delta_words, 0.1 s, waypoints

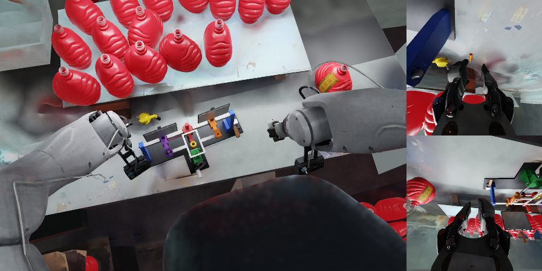R 204 835 299, -9 96 28, -93 1 -36, 16. L -263 954 289, -11 98 19, -80 2 -59, 27. Camera 1042, 0 95 32, 100 0 0

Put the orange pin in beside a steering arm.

R right 0 tipaway 0 open 1 L left 3 down 16 away 12 cw 3 tipleft 1 open 1
